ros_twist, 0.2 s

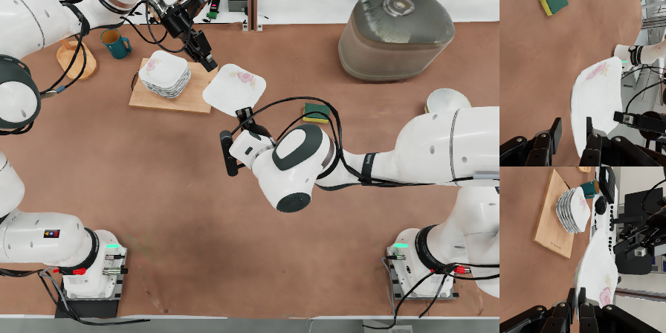R 343 41 307, 84 33 -44, 43 10 90, 9. L 495 129 326, -55 -58 -59, -40 -44 80, 32. Camera -92 7 1032, 36 1 -93, 0 -100 -1

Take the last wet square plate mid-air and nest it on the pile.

right_twist: {linear: {x: 0.001, y: -0.001, z: 0.002}, angular: {x: 0.00, y: 0.00, z: 0.00}}
right_gripper: {position: 0.000}
left_twist: {linear: {x: 0.000, y: 0.000, z: 0.000}, angular: {x: 0.00, y: 0.00, z: 0.00}}
left_gripper: {position: 0.032}
